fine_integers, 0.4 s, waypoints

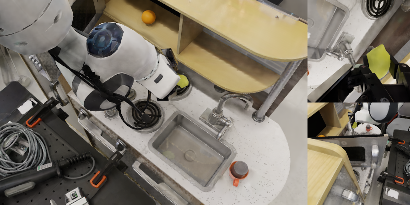R 614 -104 242, 52 -9 -85, 71 60 37, 35. Camera 239 -364 913, 37 34 -87, 68 -74 0
61409,-10408,24226,11881,23094,2189,3527

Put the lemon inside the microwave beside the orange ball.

64579,165,29977,4570,24097,2176,13
